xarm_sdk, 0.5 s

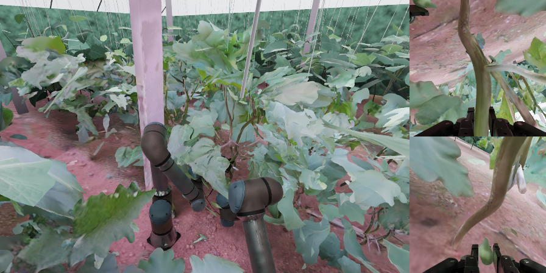R 490 195 122, 86 24 -45, 43 -81 39, 22. L 498 217 321, 95 -28 -17, 32 86 40, 21. Camera -542 -281 1079, 74 50 -45, 56 -83 0
right.set_servo_cartesian([490.0, 195.1, 122.0, 139.0, -53.5, 63.1])
right.set_gripper_position(211)
left.set_servo_cartesian([498.5, 216.9, 320.8, 113.0, 64.5, 94.7])
left.set_gripper_position(206)

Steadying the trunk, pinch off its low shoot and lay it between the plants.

right.set_servo_cartesian([485.6, 166.9, 89.6, 143.0, -42.9, 58.5])
left.set_servo_cartesian([497.6, 215.1, 319.9, 113.2, 64.4, 94.6])
left.set_gripper_position(0)
